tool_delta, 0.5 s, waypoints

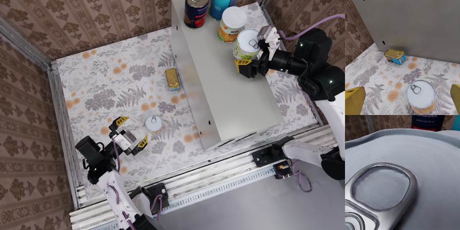R 218 607 351, -80 38 47, 51 0 86, 73. L -139 813 150, 64 24 73, 70 22 -68, 92. Camera 1006, 0 97 24, 100 0 0

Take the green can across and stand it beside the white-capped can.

R484514496488511504459 L413516541497503479501
